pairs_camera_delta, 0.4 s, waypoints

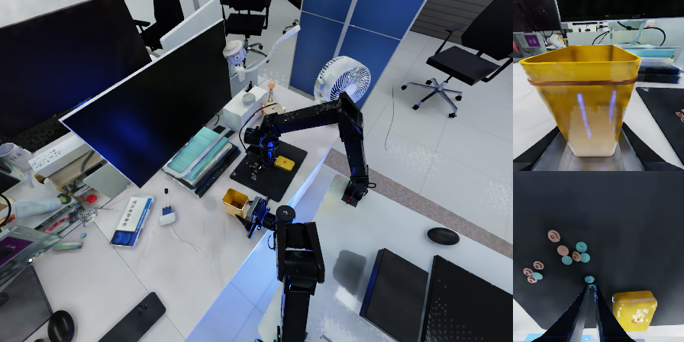R 49 -19 854, 2 53 84, 58 -69 42, 10. L -58 147 727, -89 -30 35, 45 -76 47, 58. Camera 735, 0 -52 -85

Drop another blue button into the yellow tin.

R: position x=-4 y=-13 z=-29 rotation rx=+0.0 ry=-0.2 rz=-0.2 grip=-8 | L: position x=+2 y=+3 z=+5 rotation rx=-1.4 ry=+0.8 rz=+0.7 grip=-40
